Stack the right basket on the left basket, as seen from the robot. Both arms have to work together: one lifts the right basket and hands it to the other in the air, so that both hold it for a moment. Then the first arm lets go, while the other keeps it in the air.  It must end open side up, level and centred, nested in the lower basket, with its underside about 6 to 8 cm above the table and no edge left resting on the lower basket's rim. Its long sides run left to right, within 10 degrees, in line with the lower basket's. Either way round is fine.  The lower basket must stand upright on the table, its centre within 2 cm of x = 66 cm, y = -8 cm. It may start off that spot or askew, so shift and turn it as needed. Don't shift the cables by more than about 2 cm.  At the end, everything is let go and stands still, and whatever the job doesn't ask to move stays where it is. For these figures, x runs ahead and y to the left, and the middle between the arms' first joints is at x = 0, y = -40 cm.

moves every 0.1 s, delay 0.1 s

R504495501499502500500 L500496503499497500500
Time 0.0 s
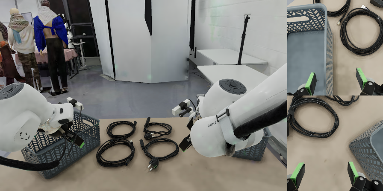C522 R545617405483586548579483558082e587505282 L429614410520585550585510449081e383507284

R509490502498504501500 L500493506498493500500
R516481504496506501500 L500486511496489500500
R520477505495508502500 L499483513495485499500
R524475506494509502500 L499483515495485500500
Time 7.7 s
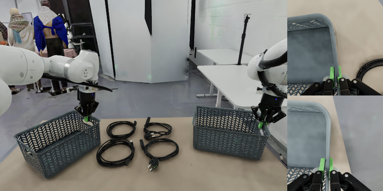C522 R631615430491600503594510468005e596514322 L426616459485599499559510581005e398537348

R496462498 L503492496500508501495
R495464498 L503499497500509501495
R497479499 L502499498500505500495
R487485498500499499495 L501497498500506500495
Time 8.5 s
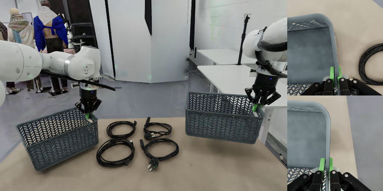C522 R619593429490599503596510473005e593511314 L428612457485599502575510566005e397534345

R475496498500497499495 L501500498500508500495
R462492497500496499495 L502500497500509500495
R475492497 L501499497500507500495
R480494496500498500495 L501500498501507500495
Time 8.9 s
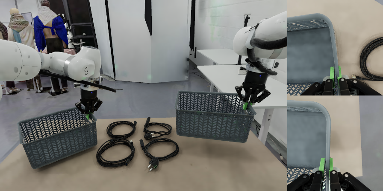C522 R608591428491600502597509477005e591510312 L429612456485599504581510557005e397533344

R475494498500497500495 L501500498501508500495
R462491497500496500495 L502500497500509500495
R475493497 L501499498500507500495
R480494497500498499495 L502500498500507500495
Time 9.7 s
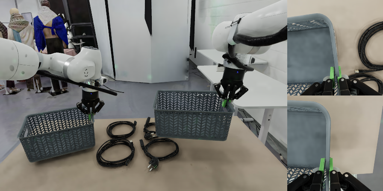C522 R585586427490600501598510485005e588509308 L432612455487599507592510537005e396530341

R474493498501497500495 L505501496500509500495
R462491497500497500495 L506500496500510500495
R475494498500498499495 L503500497501506500495
R480494499500498499495 L502499497500506500495
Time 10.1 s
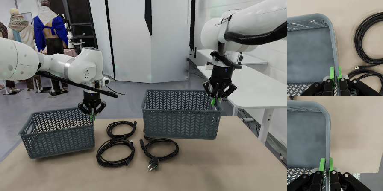C522 R573584426490600501599510489005e586508307 L435612454488599509596510526005e396529340

R475493499500497500495 L505500497500509500495
R463491498500496500495 L507500496500510500495
R475494499 L504500496501506500495
R481495499500499500495 L503500496501505500495
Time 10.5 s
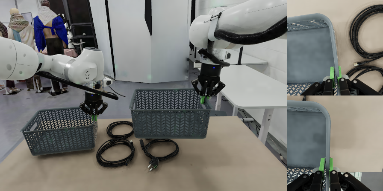C522 R560581425491600501599509494005e584509307 L438613452489599510599509514005e396528338

R480495499500498500495 L504500497500506500495
R474493499 L505500497500506500495
R480495499500498500495 L503500498500505500495
R489496500 L501500498500504500495
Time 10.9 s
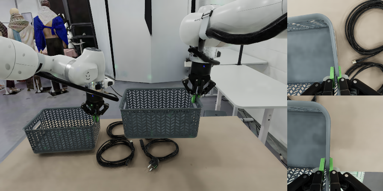C522 R552579424491600501600509497005e583509308 L440613452490599511599509506005e396527338

R494497500
R493497500 L500499499501502500495
R493498500500499500495 L501499499
R491497500 L501500498500502500495
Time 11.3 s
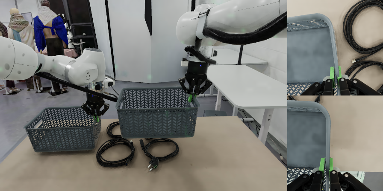C522 R549579424491600500600509498005e582509308 L440613451491599512600509503005e396527337

R492497500 L501500498
R494497500 L501500499500502501495
R493498500500499500495 L501500499
R494498500
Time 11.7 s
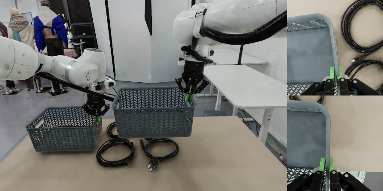C522 R546578424491600500600509499005e581509309 L441613451490599512600510501005e396526337

R497498500
hold
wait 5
L500504499500501500495
L500509499
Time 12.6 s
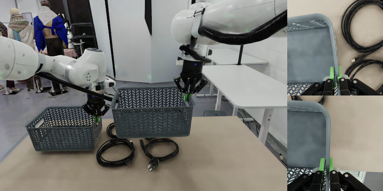C522 R544577424491600500600509500005e581509309 L441613451490599512599510500005e396526337

L501513500
L501512501
L501507501
hold
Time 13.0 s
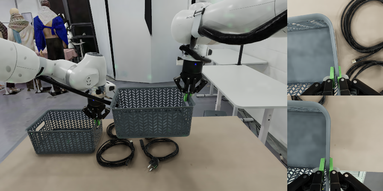C522 R544577424491600500600509500005e581509309 L441617450490599512599510499005e396527337

L500499501500500499540
L501499501500500499540
L502488500500500499540
L503479500500501500540
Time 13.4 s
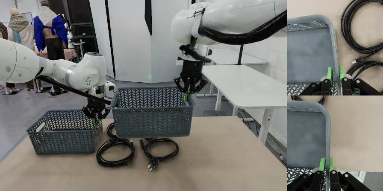C522 R544577424491600500600509500005e581509309 L441616450490599512600510500018e396526337

L505461496499501499534
L506452494498500498526
L506448485497500496518
L506451479495500494510
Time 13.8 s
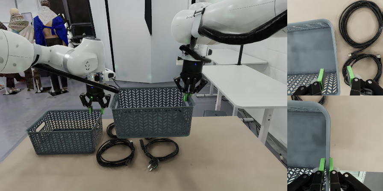C522 R544577424491600500600509500005e581509309 L443599449492599512600508499050e396524333

L507453474495500493500
L505453476495500493500
L508453475495500493500
L510454475495501492500
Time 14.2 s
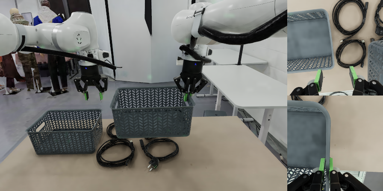C522 R544577424491600500600509500005e581509309 L446575437503600505600497500056e395519326

L522460476496501494500
L532467475496500495500
L538484482497500498500
L529496491
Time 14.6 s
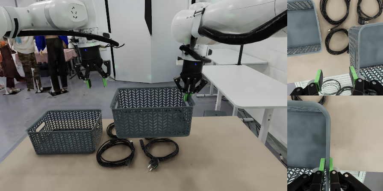C522 R544577424491600500600509500005e581509309 L457560427509600500600491499056e397518324

L521502498
L517500497
L514497496
L508500498
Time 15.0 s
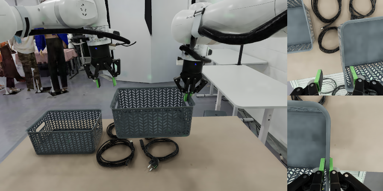C522 R544577424491600500600509500005e581509309 L464561425509600500600491499056e399519326

L507501500
L507501499
L509500498
L508500498
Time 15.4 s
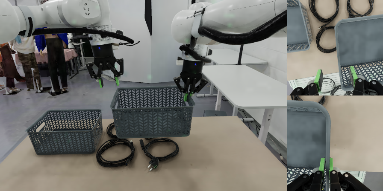C522 R544577424491600500600509500005e581509309 L467560425509600500600491499056e400520327

L508501500
L508501499
L506501499
L502500500
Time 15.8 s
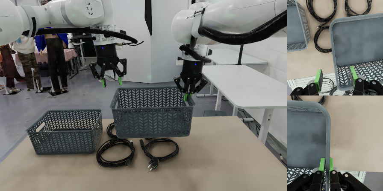C522 R544577424491600500600509500005e581509309 L470560424509600500600491499056e401521327

hold
hold
L501502501
L501502501
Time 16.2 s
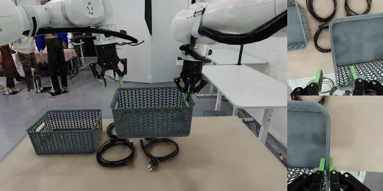C522 R544577424491600500600509500005e581509309 L470560424509600500600491499056e402521327

hold
hold
hold
hold
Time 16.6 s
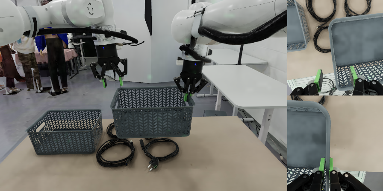C522 R544577424491600500600509500005e581509309 L470560424509600500600491499056e402521327

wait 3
L500510497501499499500
L500519495
L500526495
L501522498
L502518500
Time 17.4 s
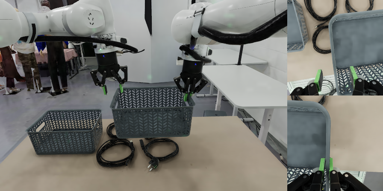C522 R544577424491600500600509500005e581509309 L471569423510600500600490500056e400518324

L501514500
L500508499
L500506500500500499476
L500506500500500499476
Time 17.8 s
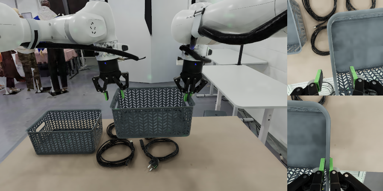C522 R544577424491600500600509500005e581509309 L471573422510599500599490500056e399518323

L500508500500500500477
L500507500501500500487
L501506500501500500495
L500505500
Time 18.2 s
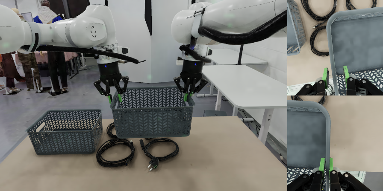C522 R544577424491600500600509500005e581509309 L471576423511599500599489500032e399518323

L499504500500500500468
L500502501500500500468
L500501500500500500470
L500501500500500500479
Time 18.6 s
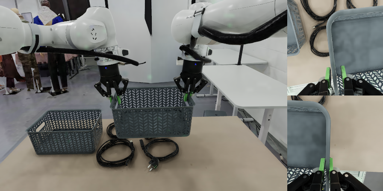C522 R544577424491600500600509500005e581509309 L471578422510599500599490500013e399518323

L500500500500500500487
L500500500500500500495
L500500500500500500495
L500500500500500500495
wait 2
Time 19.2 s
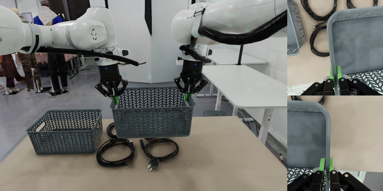C522 R545577424491600500600509500005e581509309 L471578422510599500599490500005e399518323

R500499500500500500540
R500499500500500500540
R501488500500500500540
R503480500499500500540
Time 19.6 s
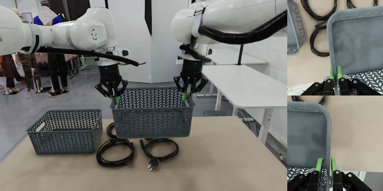C522 R544576424491600501600509500020e581509309 L471578422510599500599490500005e399517323

R504469500499500500532 L492499503
R504466500499500500523 L484500506501500499495
R503472501499500500514 L481500506
R502481501499500500506 L477501506
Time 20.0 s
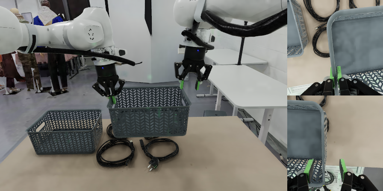C522 R546564423491600501600509500053e581509309 L467578424511599501599489500005e398517322

R502487501 L472500508501500499495
R501487501 L465500511
R502491500 L478501506
R501498501 L482501504500500498495
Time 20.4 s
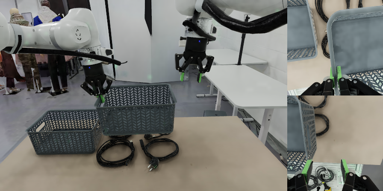C522 R546557424491600500600509500056e581510311 L455578428512599502599488500005e394515319

R500503501 L477501507
R500502501 L463500511501500498495
L475500507
L481501505
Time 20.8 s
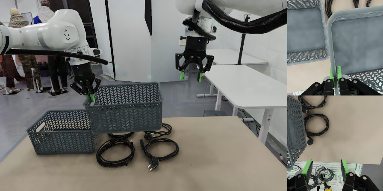C522 R546557424491600500600509500056e581510311 L443578431514599502599486500005e392514318

L475501507501500499495
L463501512
L475500507
L481501505500500499495
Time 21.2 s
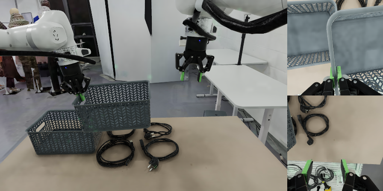C522 R546557424491600500600509500056e581510311 L432578435515599504599485500005e389514317

L476500507500501498495
L463501511
L475500507501500499495
L482500506
